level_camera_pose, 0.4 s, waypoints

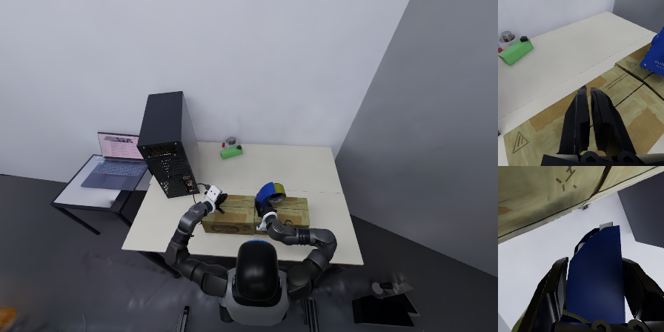R 52 831 468, -28 29 91, -90 -41 -14, 45. L -116 808 489, 57 41 71, 78 2 -63, 4. Camera 1055, -1 77 64, 100 1 0
R513708367472529591410459486045 L471702372557541571578502437004

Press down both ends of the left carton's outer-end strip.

R512709367489531594409459503020 L449714382531560574593498462004
